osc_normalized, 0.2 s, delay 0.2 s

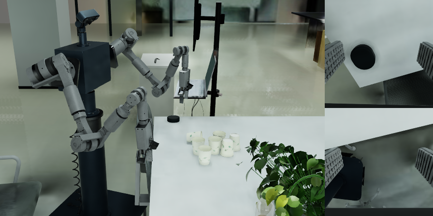R 471 -404 163, 4 4 -100, 12 -99 -4, 81. L 378 430 169, -1 0 -100, -3 -100 0, 81. Camera 980 -1613 899, -32 88 -34, 94 34 0

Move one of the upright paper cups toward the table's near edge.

[0.181, 0.317, 0.098, 0.195, -0.229, 0.400, -1.00, -0.011, 0.001, -0.005, 0.000, 0.000, 0.000, -1.00]
